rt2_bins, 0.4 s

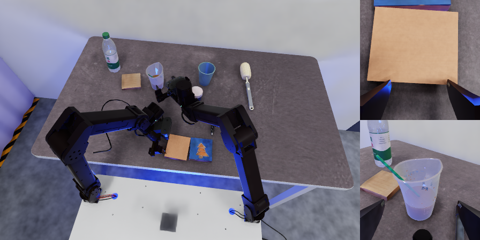R 502 88 117, 76 59 -26, 62 -79 1, 90. L 234 56 26, -4 -47 -88, -100 3 3, 68. Camera -159 -29 879, 52 3 -85, 11 -99 3

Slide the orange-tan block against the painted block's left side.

0 128 128 128 128 128 128 1 128 139 150 129 128 127 41
